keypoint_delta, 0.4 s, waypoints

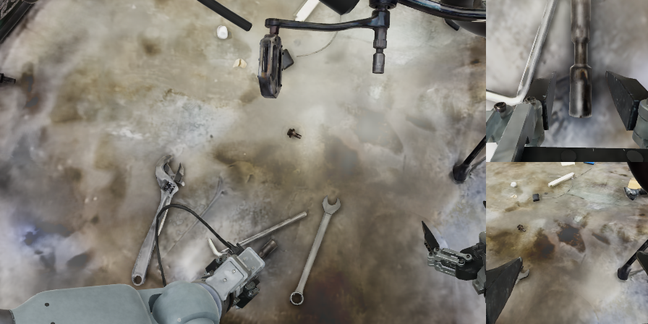R 324 1090 161, -24 57 78, 95 0 30, 101. L 7 1317 88, 30 91 29, 69 0 -72, 45. Camera 1332, 0 98 21, 100 0 0

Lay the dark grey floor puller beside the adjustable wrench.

L499501500496500503504500496
